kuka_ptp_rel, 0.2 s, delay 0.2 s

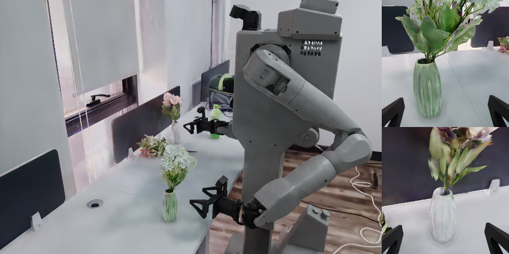R joints 28 -5 7 119 -4 -6 -25, 467 -243 142, 95 -28 -11, -28 -96 0, 89. L joints -56 -8 38 -113 31 -26 53, 165 416 115, 98 -17 3, -17 -98 -1, 89. Camera -207 1418 776, 35 -87 -34, -93 -37 0

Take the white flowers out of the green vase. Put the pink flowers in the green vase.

L: PTP_REL {A1 1.06, A2 -0.77, A3 1.55, A4 0.43, A5 0.14, A6 0.91, A7 1.07}
